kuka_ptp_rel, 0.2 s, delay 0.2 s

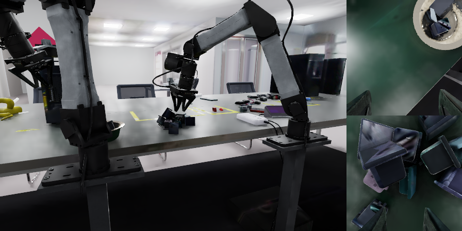R joints 43 114 89 -51 0 30, 315 -17 87, 18 16 -97, 24 -96 -11, 38. L joints 43 94 89 -85 24 87, 256 458 205, 28 -29 -92, -70 -72 1, 67. Camera -446 277 237, 92 -32 -22, -33 -94 0

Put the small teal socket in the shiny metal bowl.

R: PTP_REL {A1 -0.05, A2 1.96, A3 -0.96, A4 2.87, A5 0.03, A6 -0.05}
L: GRIP(67.8)
